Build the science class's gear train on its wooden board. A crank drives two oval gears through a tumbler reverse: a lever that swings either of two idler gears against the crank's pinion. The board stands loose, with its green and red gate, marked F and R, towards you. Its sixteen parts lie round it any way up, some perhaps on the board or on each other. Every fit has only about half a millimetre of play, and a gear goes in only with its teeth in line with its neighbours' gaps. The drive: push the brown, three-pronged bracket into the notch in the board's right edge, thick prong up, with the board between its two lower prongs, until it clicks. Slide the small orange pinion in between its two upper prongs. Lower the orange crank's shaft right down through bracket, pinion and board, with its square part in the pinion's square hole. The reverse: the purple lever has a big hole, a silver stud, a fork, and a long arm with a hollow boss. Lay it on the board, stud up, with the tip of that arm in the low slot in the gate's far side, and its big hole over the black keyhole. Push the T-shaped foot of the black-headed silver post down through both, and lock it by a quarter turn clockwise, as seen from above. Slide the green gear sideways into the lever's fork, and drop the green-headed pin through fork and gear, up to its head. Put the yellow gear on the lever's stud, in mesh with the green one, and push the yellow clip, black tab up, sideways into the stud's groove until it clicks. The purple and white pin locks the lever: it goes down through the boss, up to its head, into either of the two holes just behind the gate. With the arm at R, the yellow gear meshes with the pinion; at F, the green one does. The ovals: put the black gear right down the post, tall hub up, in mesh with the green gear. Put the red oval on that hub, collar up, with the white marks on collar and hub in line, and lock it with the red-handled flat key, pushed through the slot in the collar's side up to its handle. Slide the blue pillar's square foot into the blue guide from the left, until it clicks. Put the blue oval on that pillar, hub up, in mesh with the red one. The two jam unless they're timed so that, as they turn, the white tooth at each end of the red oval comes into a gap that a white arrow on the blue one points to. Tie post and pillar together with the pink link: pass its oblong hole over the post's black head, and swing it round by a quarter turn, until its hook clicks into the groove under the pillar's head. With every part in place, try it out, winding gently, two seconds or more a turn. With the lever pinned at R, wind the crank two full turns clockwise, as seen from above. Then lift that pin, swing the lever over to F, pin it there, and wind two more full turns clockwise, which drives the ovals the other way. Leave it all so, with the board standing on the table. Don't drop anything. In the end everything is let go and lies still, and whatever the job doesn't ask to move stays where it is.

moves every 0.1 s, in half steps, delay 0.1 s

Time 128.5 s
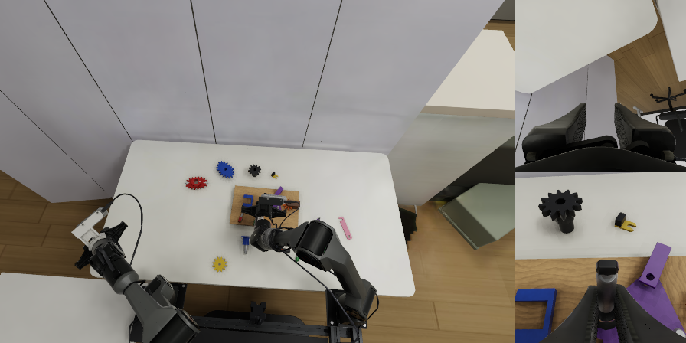C561 R507759365507551586600500492011 L377725314447574542437498422032

R502516498
R503514496
R503514494
R505512497
R502508500
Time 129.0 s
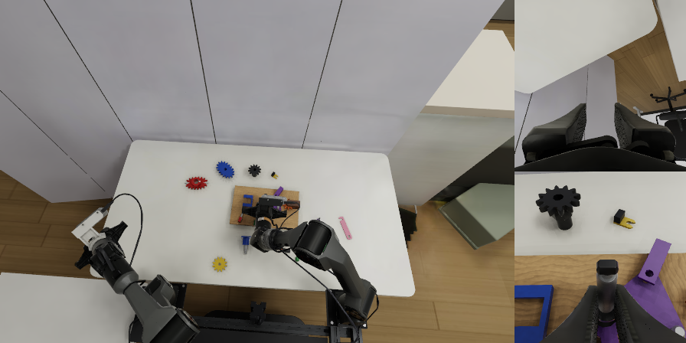C561 R508760364507551585600499492011 L377725314447574542437498422032

R502506502
R501506504
R499506504
R497504504
R495504503
R496504501
R496504499
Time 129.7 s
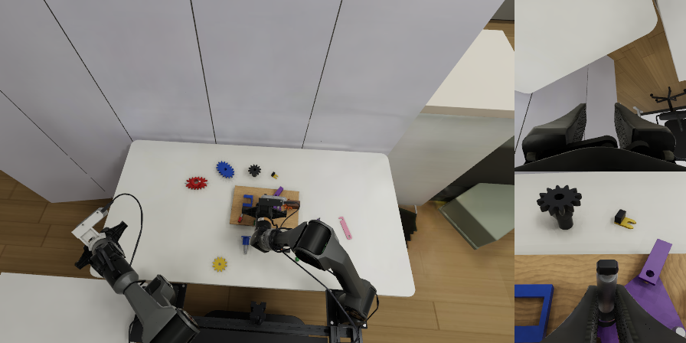C561 R507760365507551586600499493011 L377725314447574542437498422032

R498502498
R500504498
R501508496
R500508498
R500508500
R500508500
R500508500
R500508500
R500508500
R500506498
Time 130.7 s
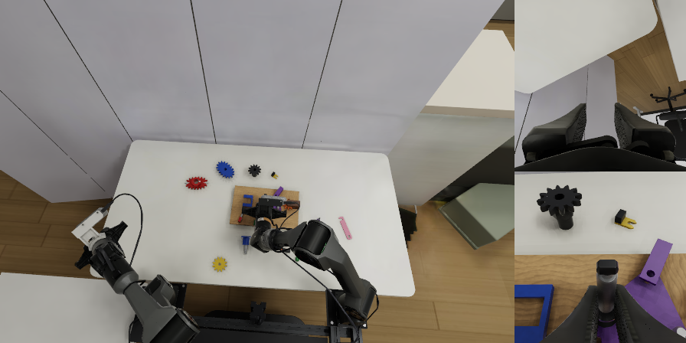C561 R507761365507551586600499493011 L377725314447574542437498422032

R500506498
R500504498
R500504498
R502504498
R502504498
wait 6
R500500500
R502498498
R502500498
R502504498
hold
R500504498
R503504496
R503504494500502500490
R505504497
R504504499
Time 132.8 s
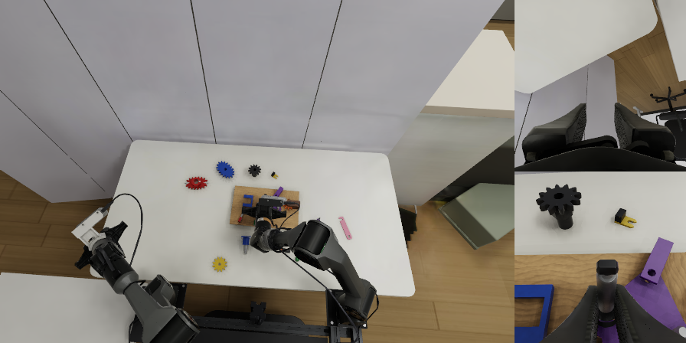C561 R507761365507551586600500492011 L377725314447574542437498422032

R504500501
R501498504
R499496504
R497494504
R495492503
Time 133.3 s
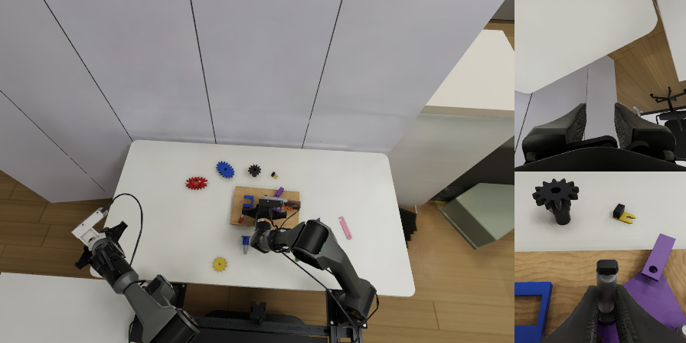C561 R508763364508551585600499492011 L377725314447574542437498422032

R494490501
R494490501
R496490499
R496492499
R498494500
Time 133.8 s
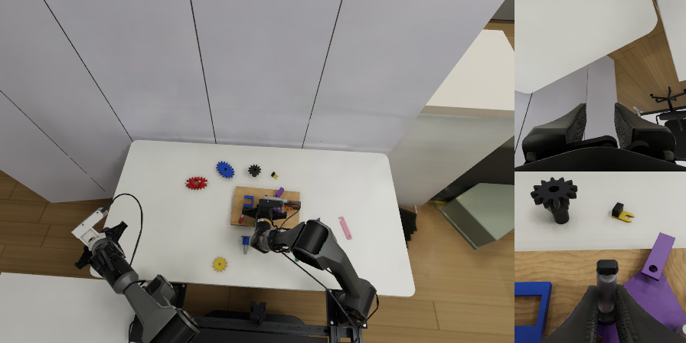C561 R508763364508552585600499491011 L377725314447574542437498422032

R498494500
R498494502
R498494502
R498492502
R498492502
R498492502
R498492502
R498492502
R498494502
R498494502
R498494502
R498494502
R498494502
R498494502
R498494502
R500496502
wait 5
R500500498502500502490
R501504494503500505490
R503506496507500507490
